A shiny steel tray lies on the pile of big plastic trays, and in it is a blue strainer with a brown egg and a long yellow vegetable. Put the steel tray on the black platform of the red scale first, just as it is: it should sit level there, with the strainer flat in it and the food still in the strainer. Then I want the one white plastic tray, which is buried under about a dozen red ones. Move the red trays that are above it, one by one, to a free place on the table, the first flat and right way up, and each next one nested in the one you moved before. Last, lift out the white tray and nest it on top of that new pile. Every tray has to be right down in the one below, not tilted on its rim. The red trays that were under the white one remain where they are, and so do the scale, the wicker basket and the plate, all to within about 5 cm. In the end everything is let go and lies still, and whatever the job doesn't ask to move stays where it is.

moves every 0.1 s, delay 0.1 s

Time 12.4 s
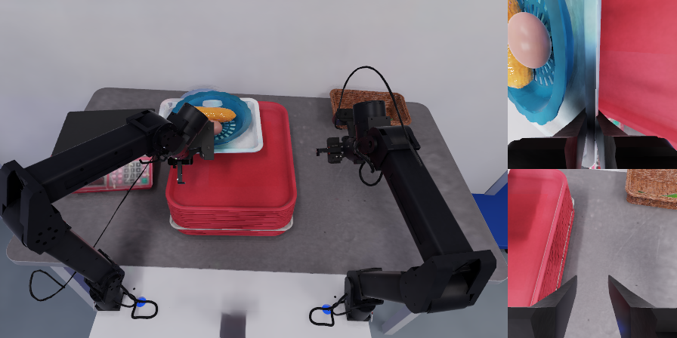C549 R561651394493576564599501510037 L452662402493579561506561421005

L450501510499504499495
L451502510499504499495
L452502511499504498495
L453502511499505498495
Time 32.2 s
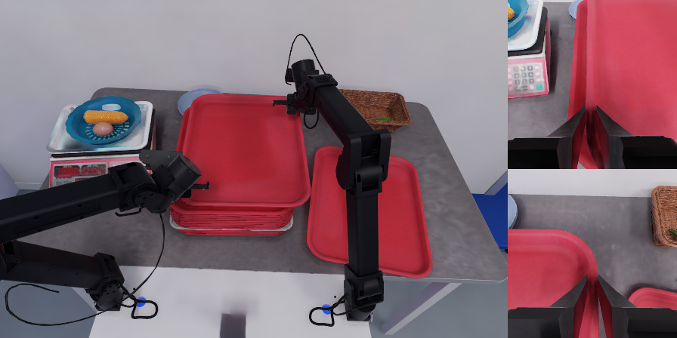C549 R547667454501578563600500499013 L462667380501567574600500499012

R560496485501501500490 L554495490501501500490
R559495485502501500490 L552495491501501501490
R558496485502502500490 L551496492501502501490
R558496485502502500490 L550497493502502500490
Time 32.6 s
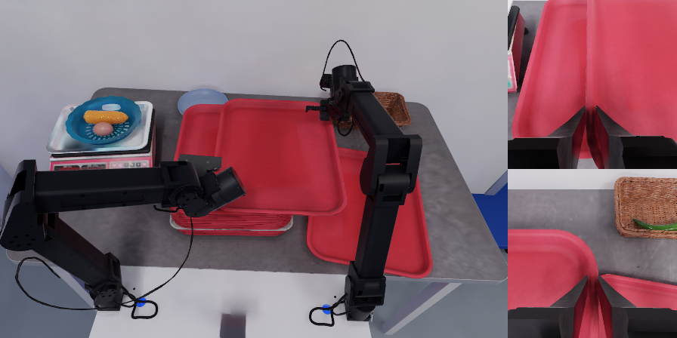C549 R568667447503578562600500495013 L482666376503567574600500496012

R559496485502502500490 L550497493502502500490
R559497485502502500490 L551497494502502500490
R559498484502502500490 L550498494502503501490
R559499484502503500490 L550499495502503501490
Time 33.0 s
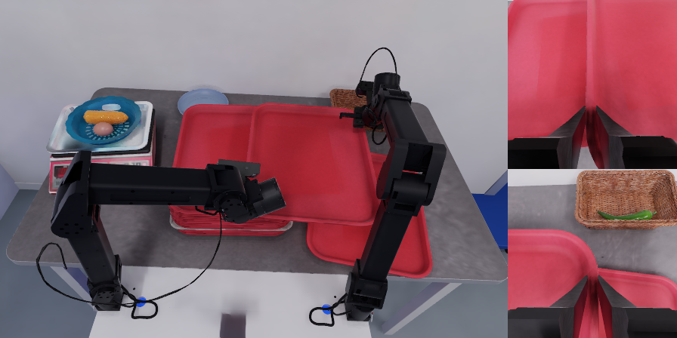C549 R593667440506578562600500491013 L503667373507568573600500491012

R559498484503503500490 L550499495502503500490
R559499484503502500490 L550500494502503500490
R558503485502502500490 L551503495502503500490
R557507486502502500490 L550508495502502500490
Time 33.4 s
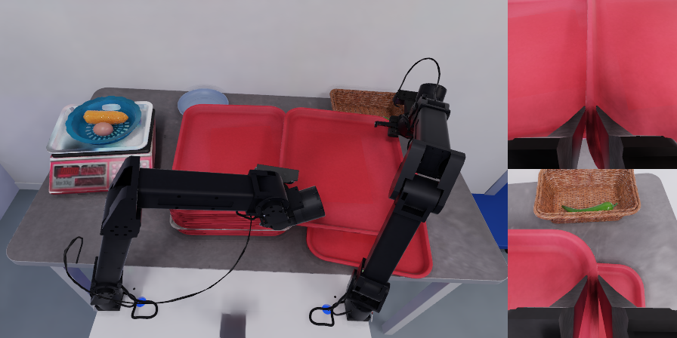C549 R620668431510578562599500484013 L526668369511567573599500485012

R549519489502502500490 L543520498502502500490
R542529492502502499490 L535530500502502500490
R533544495 L528543502502502501490
R529552496502501499490 L526552501
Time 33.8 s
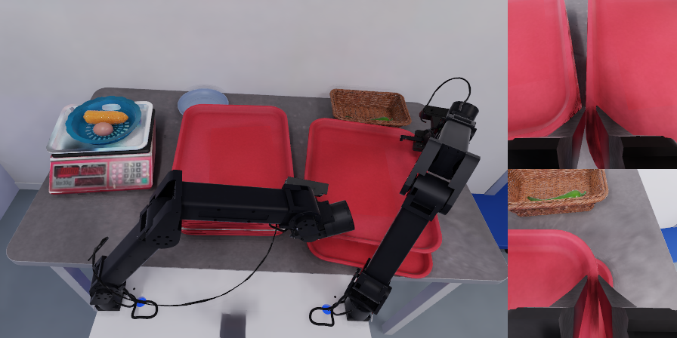C549 R636678426512578562598500481013 L539677368514567573598500482012

R521551498 L520553499
R514547500 L514550499
R506534502 L507537501
R502524503 L503527502
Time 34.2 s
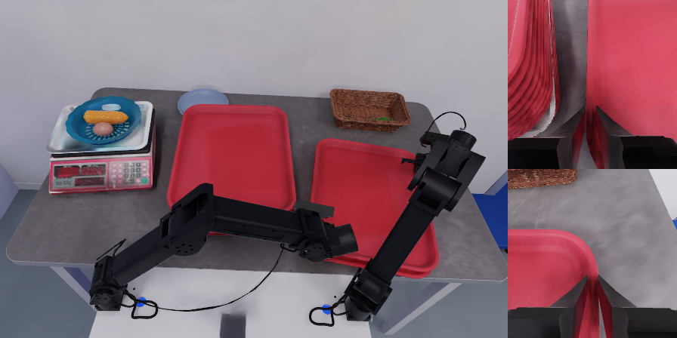C549 R643698423513578562598500479013 L546697367514568572598500481012

R500513504 L501516503
R500509504 L500512503
R499504504 L499506503
R499501503 L499503503
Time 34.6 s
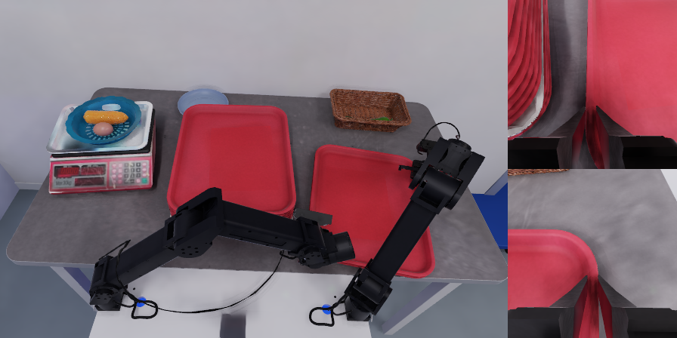C549 R643704423513577562598500480013 L547704367514568572598500481012

R499501502 L499502503
R499501502 L499501503
R499501502 L499501503
R499500502 L499501502
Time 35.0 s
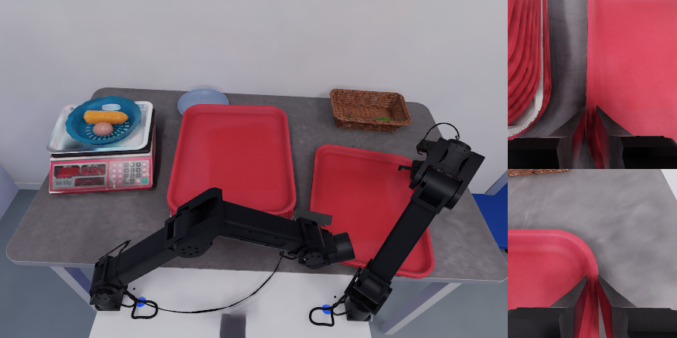C549 R643704424513577563598500480013 L547704367515567573598500481012

L499501502
L499500502
L499501502
hold
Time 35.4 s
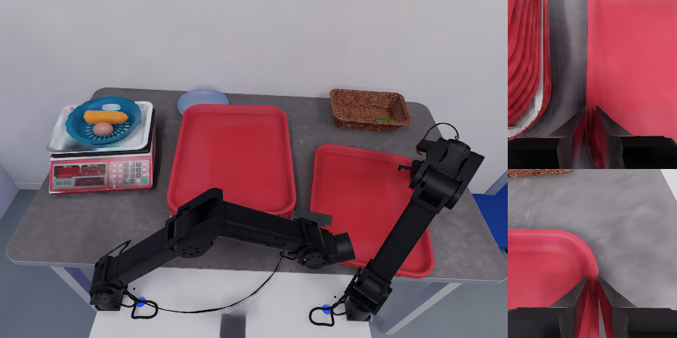C549 R643704424513576563598500480013 L547704367514567573598500481012

hold
hold
hold
R500500500499500501523 L499500501500500500524
R500500500499500501523 L499499501500500500524
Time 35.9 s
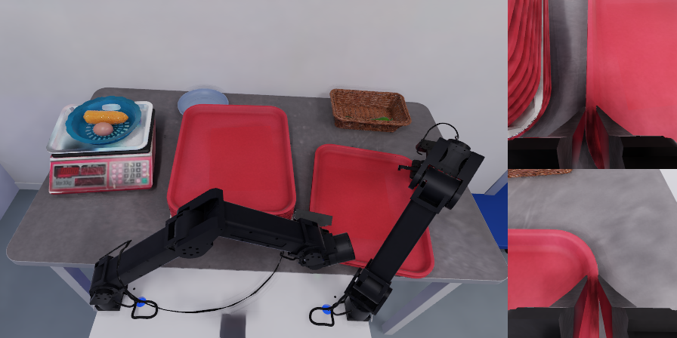C549 R643704424513576563598499480015 L547704367514566574598500481014

R499492499499500501517 L499493499499500500517
R498487498 L501486496
R495476496 L498476493
R492471493 L494469489
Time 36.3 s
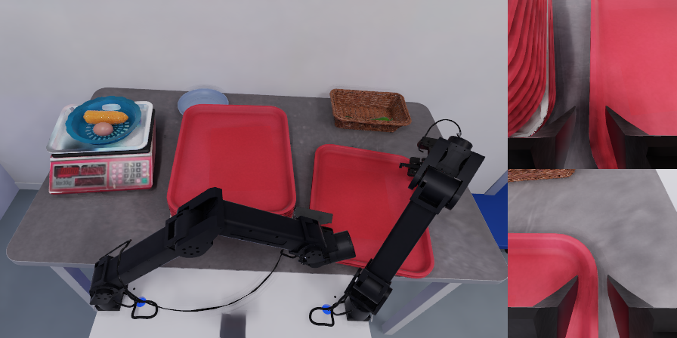C549 R643700424513577563598500480034 L546701369512565575598503482034

R476474483 L479470477498501498500
R462479474499499501500 L466476467
R447477478499498502500 L455475466497499498500
R441473486499497502500 L449471471497496498500
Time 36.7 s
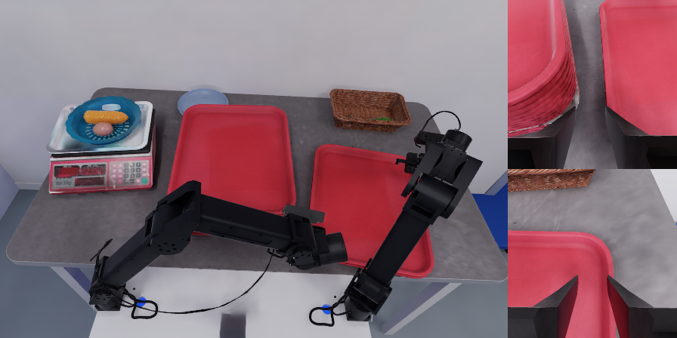C549 R633690418513576563598499481034 L536690361513565575598503481034

R436473500500496502500 L445471485498495498500
R435477508499497502500 L444476493498495499500
R435481515498497502500 L444480501497495499500
R437482519498498502500 L445481505497494498500
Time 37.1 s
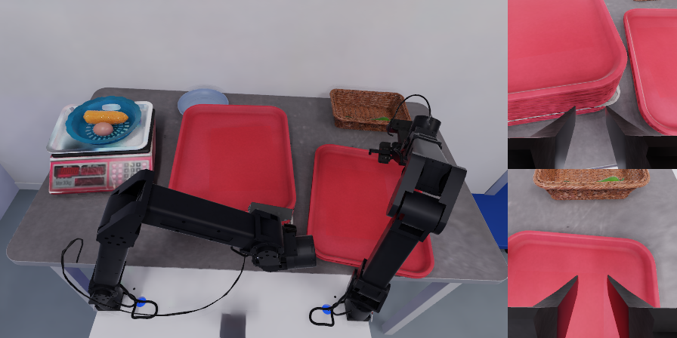C549 R607679420508576565599499489034 L515680357509564576599502486034

R438483524499498501500 L446484509497494498500
R439485526499498501500 L447487511498495499500
R440490528499498501500 L447491514498496499500
R440493529499499501500 L447494515498496500500
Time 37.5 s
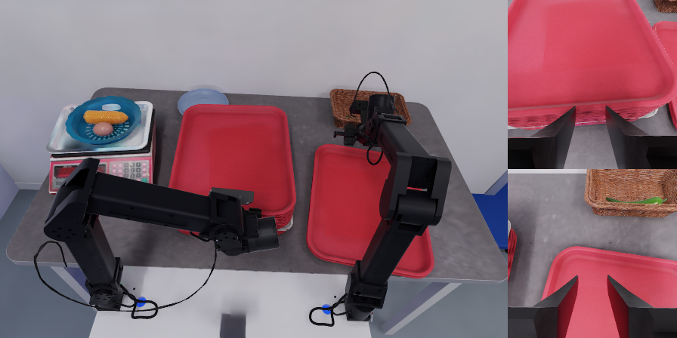C549 R579672433502576565600500497034 L491673364503564577600501495034

R440497530499499501500 L447497517497497499500
R441499530498499501500 L448500519497498499500
R442501530 L448502520497499498500
R442502530498501500500 L448503522497501498500
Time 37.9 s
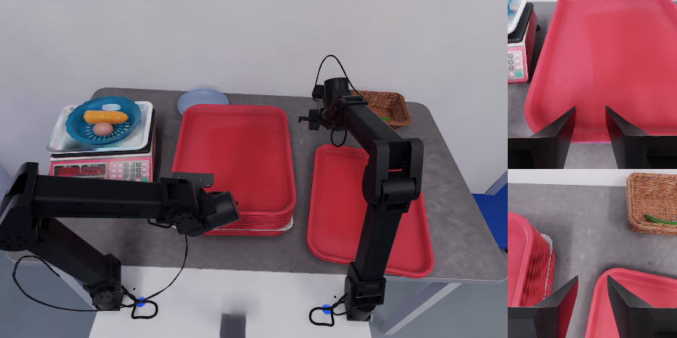C549 R554671447499576565600500501034 L468672374496564577600502503034

R448503525 L454503521497503498500
R456504521 L462502519497504498500
R473503514 L477502512498505498500
R485504507 L489501507498506497500
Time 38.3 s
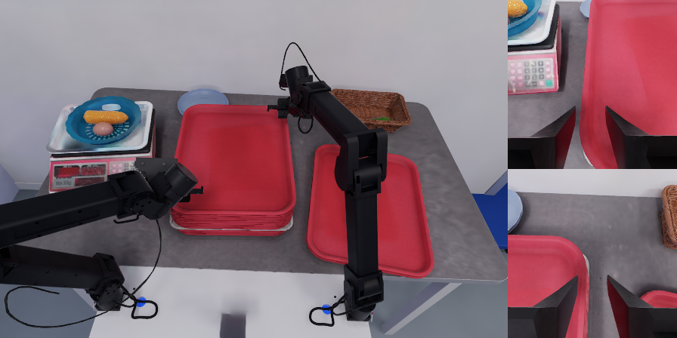C549 R534671457498576565600501502034 L450672382494565576600504505034

R497502503 L500501502498505496500
R501502500 L506500499499504496500
R503502499 L507500497499504496500
R503502499 L507500497499503496500
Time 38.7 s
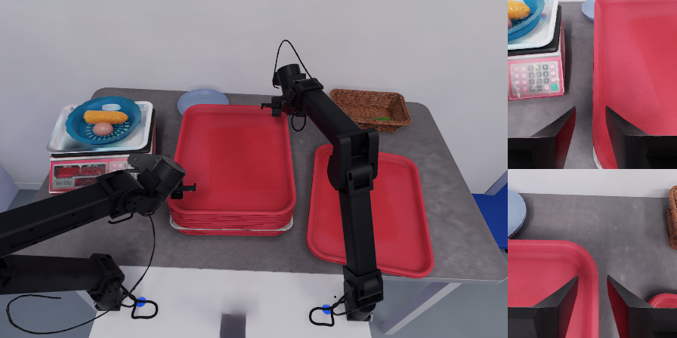C549 R533671458499576565600500501034 L448673384495565575600504503034

R502502499 L507500497499503496500
R503502499 L507500497499503496500
R502502500 L505500498500502496500
L503500498
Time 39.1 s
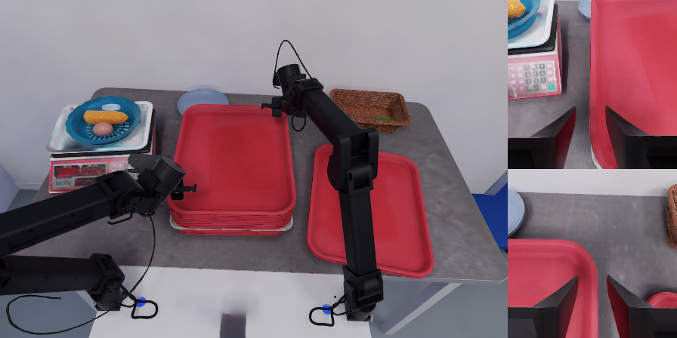C549 R533672458500577564600500500034 L449673383498566575600502501034

L502500499
hold
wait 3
R500503500 L500503500
R500506500 L500506500
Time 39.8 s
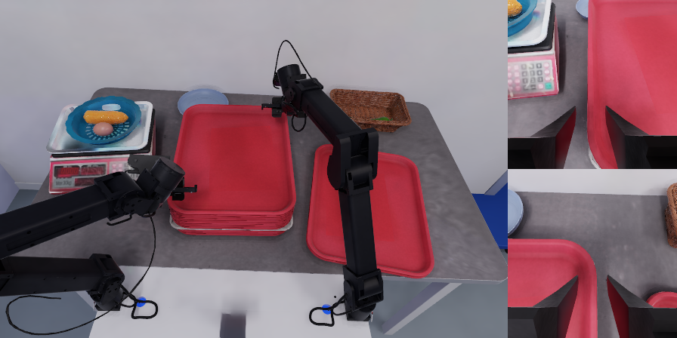C549 R533672458500577564600500500034 L450673383499566575600500500034

R500512500501499500500 L501512500
R500516501 L501516500
R499511502 L501513500
R498505502 L501508501
